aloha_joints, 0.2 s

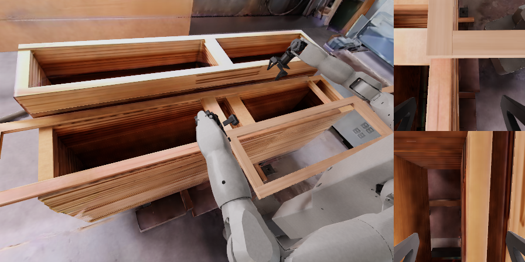R joints -62 -54 56 68 3 -28 84, 712 -422 1044, 13 26 -96, 94 -34 3, 90. L joints 75 59 -83 -89 29 3 79, 583 226 1047, -19 -56 -81, -94 35 -2, 89. Torso joints -275. Base. Camera 392 733 1775, 31 -48 -82, -67 -73 17
[1.317, 1.028, -1.454, -1.552, 0.503, 0.058, 1.372, 0.99, -1.088, -0.944, 0.974, 1.181, 0.045, -0.482, 1.463, 1.00, -0.275, 0.000, 0.000, 0.000]

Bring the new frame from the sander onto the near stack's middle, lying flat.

[1.308, 1.041, -1.453, -1.642, 0.510, 0.125, 1.328, 1.00, -1.062, -1.013, 0.958, 1.223, 0.019, -0.462, 1.473, 1.00, -0.275, 0.000, 0.000, 0.000]
